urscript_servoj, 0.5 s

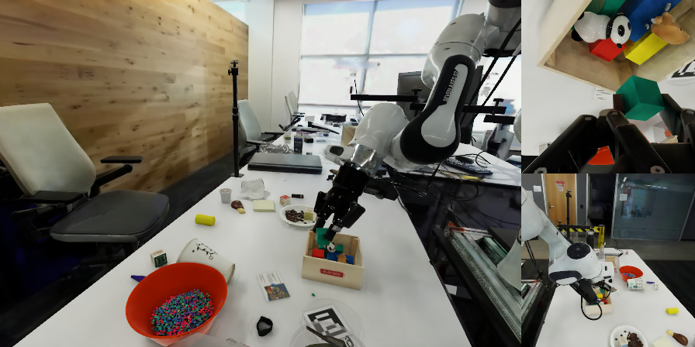R joints -90 40 67 -159 -31 182 -38, 449 46 105, 35 49 -80, -67 73 15, 41. Camera 441 585 430, 28 -90 -33, -95 -30 1
servoj([-1.5659, 0.6966, 1.1764, -2.7699, -0.5377, 3.1701, -0.6597])
rq_move(137)

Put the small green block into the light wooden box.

servoj([-1.5695, 0.7047, 1.1604, -2.7820, -0.5691, 3.1867, -0.6670])
rq_move(252)
